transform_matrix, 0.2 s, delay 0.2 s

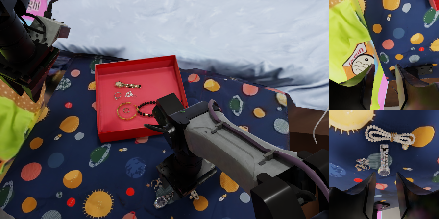R 179 -64 41, -3 -1 -100, -74 -67 3, 33. L 298 257 202, 12 2 -99, -33 -94 -6, 35. Camera -47 -71 708, 55 7 -83, 12 -99 0
right matrix: 0.673 -0.739 -0.026 0.179 -0.740 -0.673 -0.014 -0.064 -0.008 0.029 -1.000 0.041; gripper: 0.033
left matrix: 0.935 -0.334 0.119 0.298 -0.339 -0.941 0.016 0.257 0.106 -0.055 -0.993 0.202; gripper: 0.035

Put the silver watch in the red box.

right matrix: 0.672 -0.740 -0.006 0.180 -0.740 -0.672 0.003 -0.060 -0.007 0.002 -1.000 0.039
